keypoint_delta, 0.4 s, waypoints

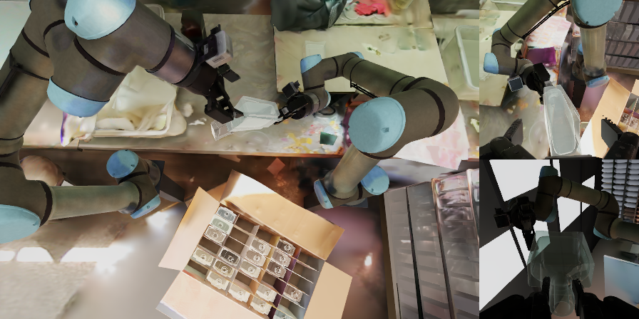R 105 616 324, -67 -52 -53, -55 83 -12, 28. L -5 460 291, 57 82 11, 11 5 -99, 88. Camera 1063, 0 96 30, 100 0 0

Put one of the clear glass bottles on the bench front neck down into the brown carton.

R491500471508483526530431535 L500500500500500500500500500
